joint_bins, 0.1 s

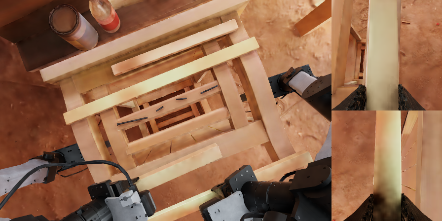R joints 119 115 146 -91 13 20, -182 -47 320, -5 52 -85, 100 10 0, 27. L joints -119 86 106 -79 -19 -28, -113 121 318, 5 -59 -80, -100 -7 -1, 33. Camera 0 3 811, 6 0 -100, -32 -95 -2

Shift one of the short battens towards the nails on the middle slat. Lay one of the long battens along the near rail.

128 131 134 124 128 128 0 128 128 128 128 128 128 0
